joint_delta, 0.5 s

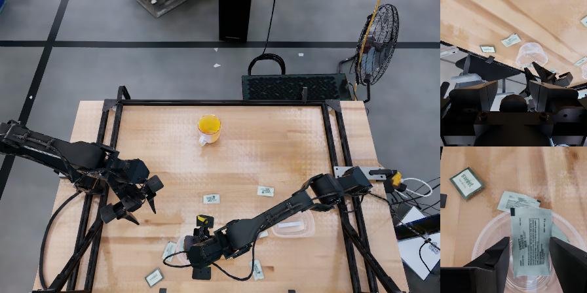R joints 27 138 113 -29 17 23, -217 100 80, 3 64 -77, 100 -4 0, 31. L joints -14 61 51 -47 24 32, -141 224 195, -52 -37 -77, 58 -81 0, 49. Camera -307 6 1039, 42 0 -91, 1 -100 0

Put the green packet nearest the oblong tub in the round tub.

R499520466552500501496 L500500500500500500501
